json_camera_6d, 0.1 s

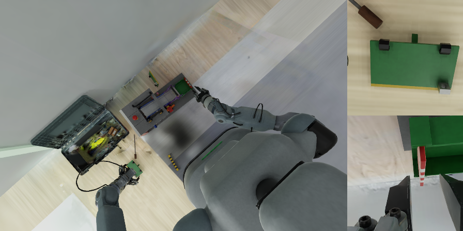R 130 -176 1181, -46 -57 68, -80 60 -4, 25. L -251 342 1150, 20 -14 97, 71 70 -5, 101. Camera 1283, 0 -6 -100
{"right": {"position": [0.130, -0.176, 1.181], "rotation": [0.383, 0.563, 0.733, -0.799, 0.600, -0.043], "gripper": 0.025}, "left": {"position": [-0.251, 0.342, 1.150], "rotation": [0.675, -0.696, -0.246, 0.709, 0.704, -0.045], "gripper": 0.101}}

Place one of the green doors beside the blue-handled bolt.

{"right": {"position": [0.130, -0.176, 1.181], "rotation": [0.382, 0.563, 0.733, -0.799, 0.599, -0.043], "gripper": 0.026}, "left": {"position": [-0.257, 0.348, 1.152], "rotation": [0.695, -0.679, -0.237, 0.690, 0.722, -0.043], "gripper": 0.101}}
